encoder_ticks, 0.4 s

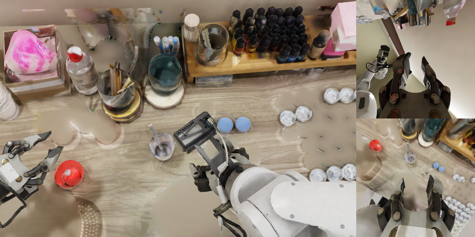R joints -4 -39 -8 -130 -10 47 42, 373 -64 217, 50 35 -79, 57 -82 -1, 59. L joints 89 -27 -64 -99 -120 19 -28, 414 229 210, 64 -76 -13, 76 61 20, 24. Camera 188 -6 1032, 31 -1 -95, -3 -100 0
2003,1606,1958,564,1930,2578,2531,59,3062,1743,1325,923,688,2267,1726,24

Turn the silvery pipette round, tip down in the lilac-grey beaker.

1976,1622,1980,553,1905,2572,2548,60,3062,1743,1325,923,688,2267,1726,25
